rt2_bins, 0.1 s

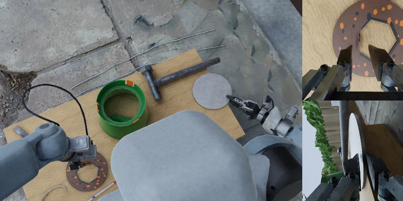R 324 -428 153, 87 46 -17, -15 -8 -99, 13. L 320 155 205, -2 -15 -99, -95 31 -2, 23. Camera -29 67 1481, 33 -16 -93, -43 -90 0

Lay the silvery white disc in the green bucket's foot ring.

0 128 128 128 128 128 128 255 128 128 128 128 128 128 190
